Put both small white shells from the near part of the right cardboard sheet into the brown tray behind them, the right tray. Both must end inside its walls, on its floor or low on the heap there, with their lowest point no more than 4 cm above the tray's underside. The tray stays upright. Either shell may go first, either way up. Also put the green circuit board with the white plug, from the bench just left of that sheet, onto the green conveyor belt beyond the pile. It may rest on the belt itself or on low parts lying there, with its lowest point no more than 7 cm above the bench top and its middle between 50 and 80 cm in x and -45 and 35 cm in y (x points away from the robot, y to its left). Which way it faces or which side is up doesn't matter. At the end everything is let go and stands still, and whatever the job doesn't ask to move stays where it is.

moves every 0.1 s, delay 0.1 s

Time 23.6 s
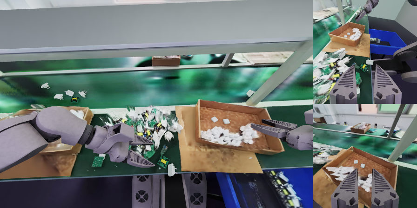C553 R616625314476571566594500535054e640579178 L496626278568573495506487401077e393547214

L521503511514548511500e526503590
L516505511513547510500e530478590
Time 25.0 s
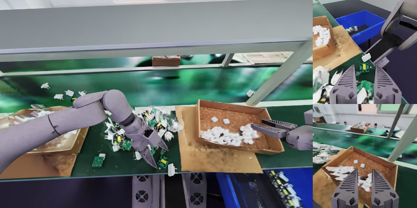C553 R616625314476572566594500535054e640578178 L505642277546583468445499416077e407549249

hold
hold
L505507497500499500490
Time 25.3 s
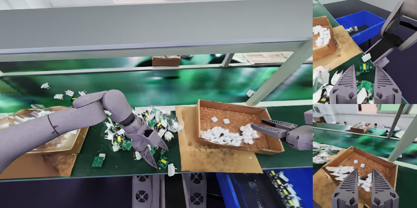C553 R616625314476572566594500535054e640578178 L505642278547583468446499416077e407549249

L509513495500499500490
L509523493500500501495
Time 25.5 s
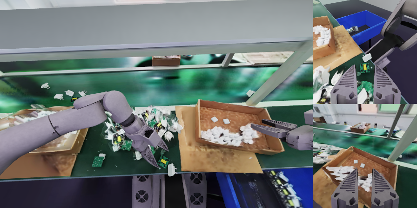C553 R616625314476572566594500535054e640578178 L506644277547582469446499416069e408549249

L509530493
L506524495e506503507
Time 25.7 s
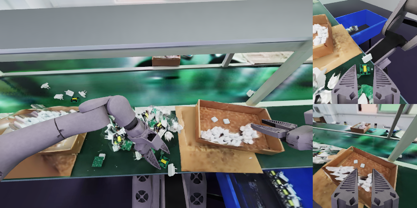C553 R616625314476572566594500535054e640578178 L508649276547583469446499416066e409551250

L503516497e505498506
L503502504
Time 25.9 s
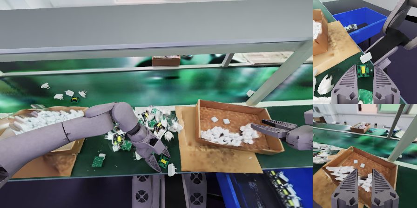C553 R616625314476572566594500535054e640578178 L509654274546583468446498416066e410552252

L502499502
hold
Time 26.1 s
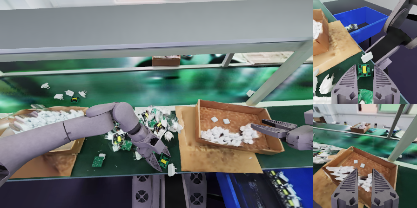C553 R616625314476572566594500535054e640578178 L509654275547583469446498416066e410552252

hold
hold
L501501500500500499460
